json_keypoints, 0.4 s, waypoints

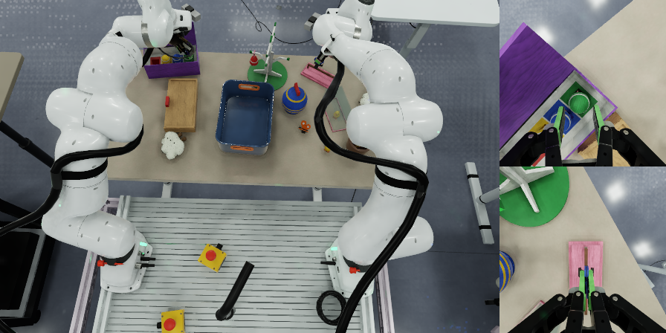R 735 -295 91, 14 22 -97, 85 -53 0, 6. L 744 244 95, 21 -16 -97, -61 -79 0, 44. Camera -184 -23 1149, 39 0 -92, 3 -100 2
{"right": {"points": [718.6, -321.2, 206.7, 724.2, -287.8, 90.8, 746.3, -301.7, 90.8]}, "left": {"points": [719.0, 262.7, 211.0, 724.0, 218.6, 94.9, 763.4, 269.6, 95.1]}}

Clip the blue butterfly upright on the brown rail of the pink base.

{"right": {"points": [718.6, -320.0, 209.3, 726.5, -288.0, 93.5, 743.7, -298.7, 93.4]}, "left": {"points": [718.7, 262.6, 211.1, 724.0, 218.6, 95.0, 763.1, 269.3, 95.3]}}
